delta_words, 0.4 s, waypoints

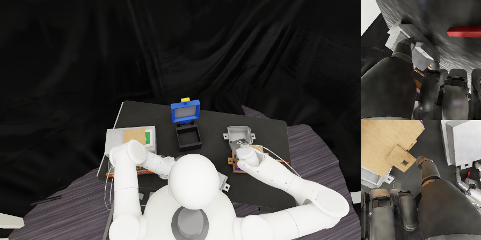R 310 1072 376, 18 98 -1, -6 0 -100, 55, tips -47 -66 205, -45 -133 203, -23 -72 106, -6 -78 95, 15 -80 89. L 101 1211 306, 56 76 -32, 48 1 88, 54, tips -50 67 200, -48 134 201, -18 76 104, 0 81 93, 21 83 87. Camera 1243, 0 88 48, 100 0 0

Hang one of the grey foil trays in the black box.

R right 0 ccw 1 open 2t500500500i500501500 L right 7 down 7 near 4 tipaway 0 close 54t503508499i503492499
